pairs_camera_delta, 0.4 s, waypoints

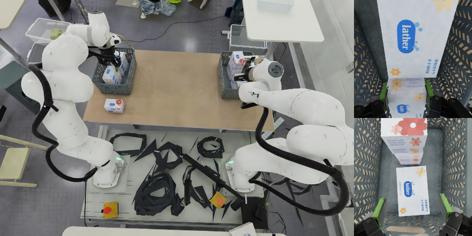R 404 -239 1135, -5 -10 99, 99 -10 4, 82. L -411 -307 1178, -4 61 79, 99 15 -7, 55. Camera 1069, 0 -42 -91

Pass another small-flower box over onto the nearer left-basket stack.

R: position x=+0 y=+4 z=+6 rotation rx=-0.1 ry=+0.0 rz=-0.1 grip=+1 | L: position x=+1 y=-1 z=-1 rotation rx=-0.3 ry=+0.2 rz=+0.0 grip=+26
